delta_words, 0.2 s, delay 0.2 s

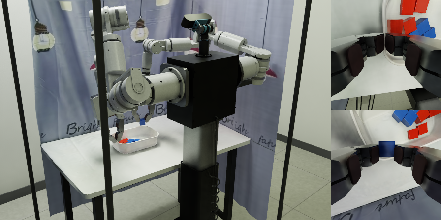R -138 750 1872, -10 99 -6, -97 -11 -22, 34. L -270 800 1692, 16 99 0, 83 -14 53, 17. Camera 863, 0 34 94, 100 0 0

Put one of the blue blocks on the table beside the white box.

R right 46 down 7 away 62 ccw 24 close 1 L close 1
